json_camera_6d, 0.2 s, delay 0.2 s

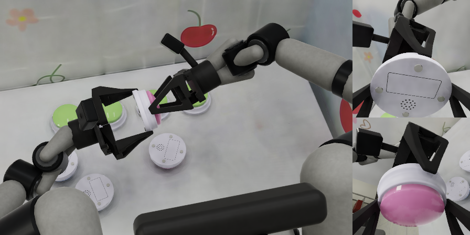R -43 -21 1014, -86 50 -5, -11 -10 99, 78. L -70 -9 1012, 94 -33 8, 34 90 -28, 87. Camera 1109, 0 -55 -83
{"right": {"position": [-0.043, -0.021, 1.014], "rotation": [-0.493, -0.859, -0.137, -0.109, -0.095, 0.990], "gripper": 0.078}, "left": {"position": [-0.070, -0.009, 1.012], "rotation": [-0.021, -0.287, -0.958, 0.336, 0.900, -0.277], "gripper": 0.087}}

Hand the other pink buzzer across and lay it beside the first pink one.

{"right": {"position": [-0.029, -0.027, 1.014], "rotation": [-0.493, -0.859, -0.137, -0.109, -0.095, 0.990], "gripper": 0.090}, "left": {"position": [-0.073, 0.000, 1.017], "rotation": [-0.021, -0.287, -0.958, 0.336, 0.900, -0.277], "gripper": 0.046}}
